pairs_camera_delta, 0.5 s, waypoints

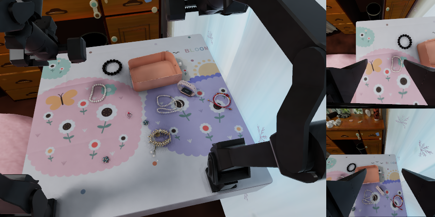R 86 -253 511, -14 -24 96, 98 -15 11, 83. L -305 -140 598, -4 13 99, 99 -9 6, 86. Camera 563, 0 -56 -83

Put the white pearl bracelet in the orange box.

L: position x=+49 y=+66 z=+95 rotation rx=-15.9 ry=-0.5 rz=+2.2
